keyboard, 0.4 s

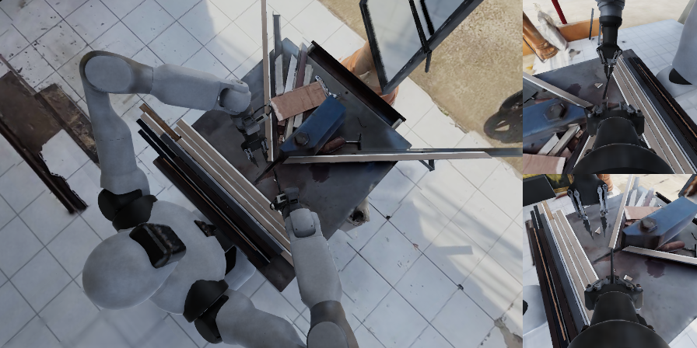R 76 1131 155, -13 88 45, 96 1 26, 9. L 3 1094 261, 27 81 -52, -89 1 -46, 35. Camera 1219, 0 98 20, 100 0 0

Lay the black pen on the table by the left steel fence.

R> a10 r1 w6 q4 x9 L> x1
